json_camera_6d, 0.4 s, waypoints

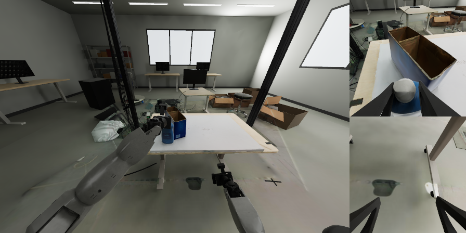R 338 441 747, 7 14 99, 99 -14 -5, 89. L -55 23 636, 18 -12 98, 98 9 -17, 38. Base. Camera 517, 0 -88 -48
{"right": {"position": [0.338, 0.441, 0.747], "rotation": [-0.125, -0.980, 0.152, 0.989, -0.135, -0.054], "gripper": 0.089}, "left": {"position": [-0.055, 0.023, 0.636], "rotation": [0.070, -0.989, -0.130, 0.981, 0.092, -0.170], "gripper": 0.038}, "base": [0.000, 0.000, 0.000]}

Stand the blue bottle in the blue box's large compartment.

{"right": {"position": [0.338, 0.441, 0.747], "rotation": [-0.125, -0.980, 0.152, 0.989, -0.135, -0.054], "gripper": 0.089}, "left": {"position": [-0.055, 0.023, 0.637], "rotation": [0.072, -0.990, -0.123, 0.980, 0.093, -0.174], "gripper": 0.018}, "base": [0.000, 0.000, 0.001]}
